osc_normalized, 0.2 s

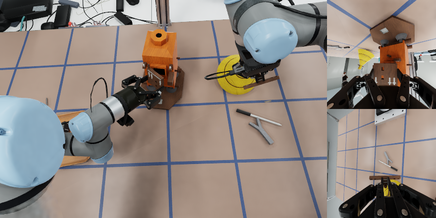R 521 -298 233, -13 -42 -90, -6 91 -41, 15. L 574 34 152, 67 -67 -33, 71 71 -1, 72. Camera 166 -19 798, 42 4 -91, -3 -100 -5

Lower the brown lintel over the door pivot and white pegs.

[0.015, 0.070, 0.024, 0.006, -0.077, -0.003, 1.00, 0.004, 0.002, 0.008, 0.000, 0.000, 0.000, 0.27]
